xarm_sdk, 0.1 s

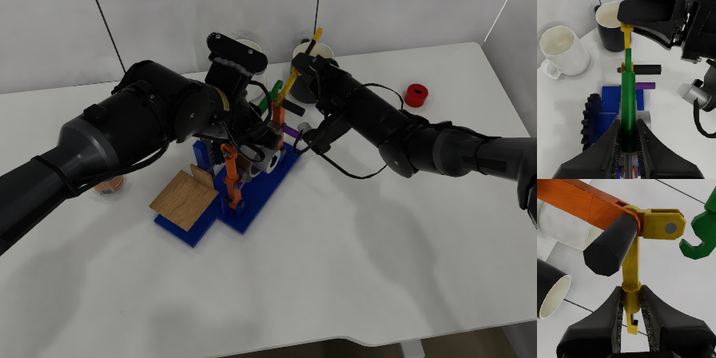R 514 -81 193, 84 53 -13, -14 44 89, 16. L 403 10 203, 48 -36 -80, -62 -78 -2, 14. Camera 24 15 687, 50 -4 -86, -8 -100 0
right.set_servo_cartesian([513.7, -80.9, 193.3, 98.2, 26.4, 125.9])
right.set_gripper_position(139)
left.set_servo_cartesian([403.5, 9.9, 203.3, -178.8, -37.1, -39.0])
left.set_gripper_position(117)

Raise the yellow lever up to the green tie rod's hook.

right.set_gripper_position(0)
left.set_servo_cartesian([404.4, 10.8, 201.0, -178.7, -36.7, -38.9])
left.set_gripper_position(0)
